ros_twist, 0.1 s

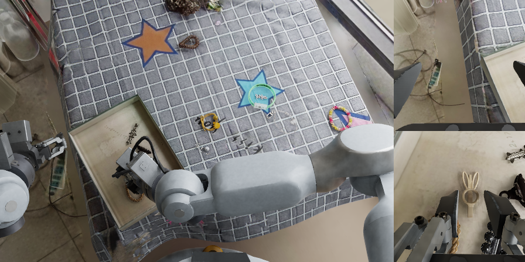R 339 221 19, 37 48 -79, 79 -62 -1, 30. L 378 415 133, 63 14 -77, 23 -97 0, 98. Camera 107 43 966, 34 1 -94, 3 -100 0

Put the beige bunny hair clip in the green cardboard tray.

right_twist: {linear: {x: 0.001, y: -0.008, z: 0.092}, angular: {x: -0.03, y: -0.01, z: -0.02}}
right_gripper: {position: 0.030}
left_twist: {linear: {x: 0.000, y: 0.000, z: 0.000}, angular: {x: 0.00, y: 0.00, z: 0.00}}
left_gripper: {position: 0.098}
